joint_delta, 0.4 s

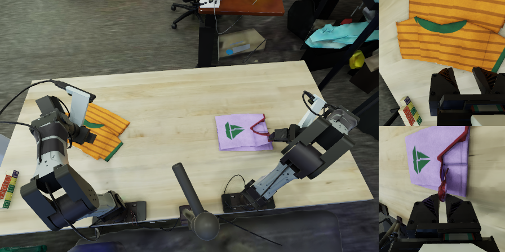R joints -56 102 72 -80 -36 -55, 222 -381 79, 34 55 -76, -3 -80 -60, 12. L joints 26 80 62 -49 2 51, 297 387 117, 37 14 -92, -38 -88 -29, 41. Camera -112 -20 851, 48 -3 -87, -8 -100 -1

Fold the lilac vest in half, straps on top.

R453630550463453405516 L477536469646459266499
